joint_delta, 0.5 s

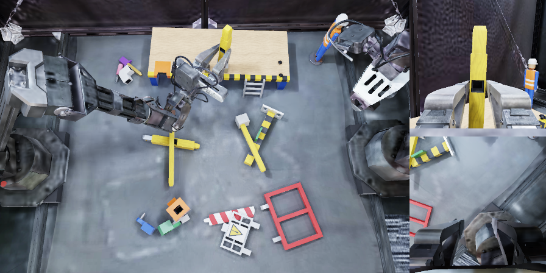R joints -33 -37 37 0 89 19, 87 -325 212, 0 0 -100, 63 -78 0, 39. L joints 14 38 21 -37 -81 16, 255 -41 154, 75 -61 26, -64 -77 4, 19. Camera -177 20 787, 31 -1 -95, -3 -100 0

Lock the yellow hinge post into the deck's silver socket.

R500500500500500500501 L629466578851523331481
